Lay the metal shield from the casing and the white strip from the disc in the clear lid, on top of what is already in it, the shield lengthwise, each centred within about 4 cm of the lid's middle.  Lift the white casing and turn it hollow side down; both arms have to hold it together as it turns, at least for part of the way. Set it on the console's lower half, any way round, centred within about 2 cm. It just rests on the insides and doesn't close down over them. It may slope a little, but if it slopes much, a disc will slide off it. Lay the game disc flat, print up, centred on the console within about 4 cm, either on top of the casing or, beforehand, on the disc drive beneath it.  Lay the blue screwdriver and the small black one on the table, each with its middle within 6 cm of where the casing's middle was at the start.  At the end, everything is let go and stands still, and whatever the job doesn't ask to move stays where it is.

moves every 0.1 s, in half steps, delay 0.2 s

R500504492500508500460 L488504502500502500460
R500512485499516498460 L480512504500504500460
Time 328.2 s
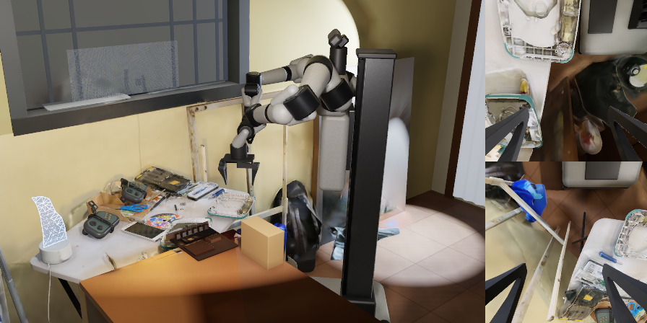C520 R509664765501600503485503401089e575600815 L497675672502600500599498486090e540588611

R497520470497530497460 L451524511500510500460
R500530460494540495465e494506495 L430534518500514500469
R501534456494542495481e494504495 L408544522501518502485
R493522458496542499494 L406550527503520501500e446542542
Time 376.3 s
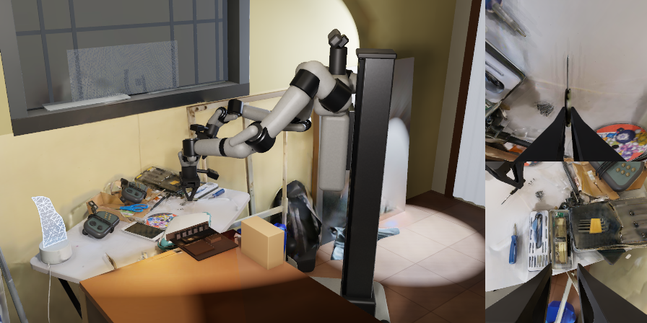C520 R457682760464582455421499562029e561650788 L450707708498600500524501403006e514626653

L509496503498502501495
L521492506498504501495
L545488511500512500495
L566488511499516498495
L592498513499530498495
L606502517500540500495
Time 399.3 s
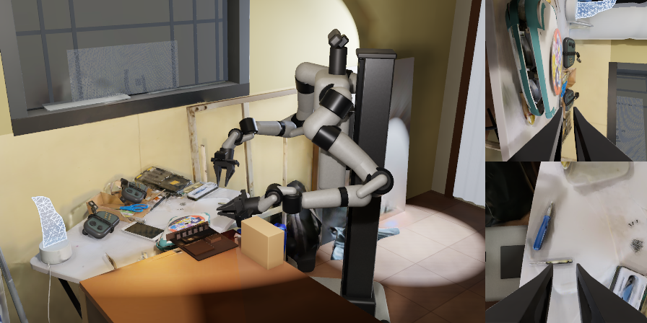C520 R481695715487584447402498520027e563651785 L479685640404523517477403503011e608661643

R506500498
R506502498
R506502498
R504500499
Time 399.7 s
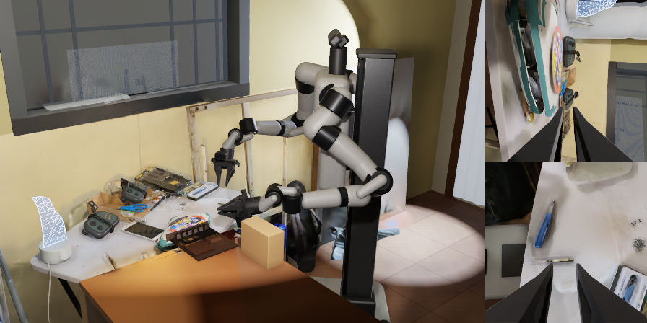C520 R481695716488584447402498520027e563651785 L479685641404523518477403502011e608662645

hold
hold
hold
hold
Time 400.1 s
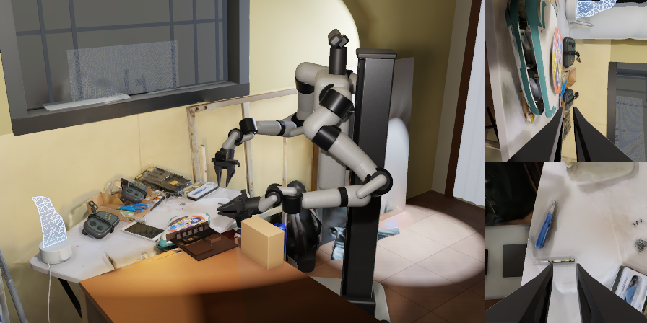C520 R481695716488584447402498519027e563651785 L479685641404523517477403503011e608662645

hold
hold
hold
hold
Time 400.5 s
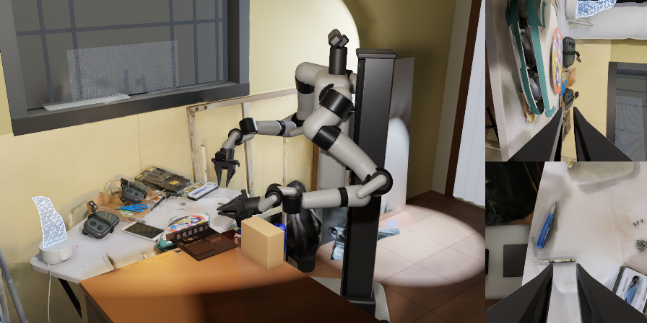C520 R481695716488584447402499519027e563651785 L479685641404523517477403503011e608662645

hold
hold
hold
hold
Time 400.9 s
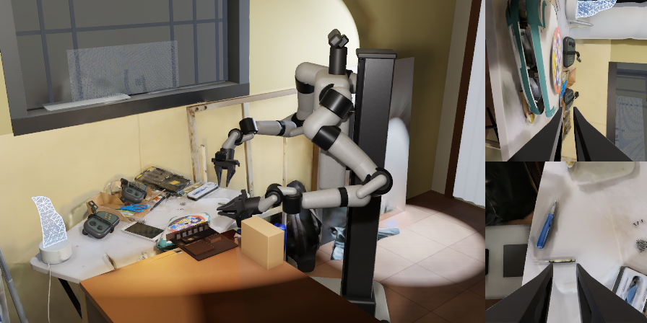C520 R481695716488584447402499519027e563651785 L479685641404523517477403503011e608662645

hold
hold
hold
hold
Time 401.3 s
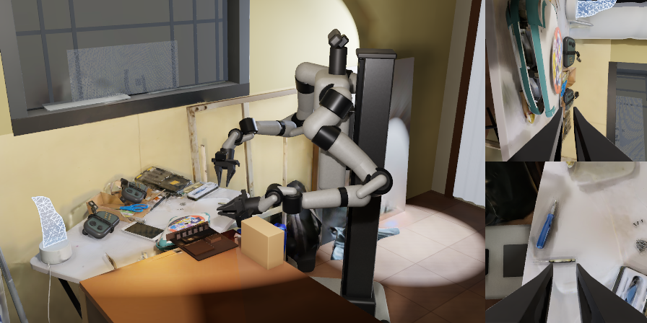C520 R481695716489584447402499519027e563651785 L479685641404523517477403503011e608662645

done
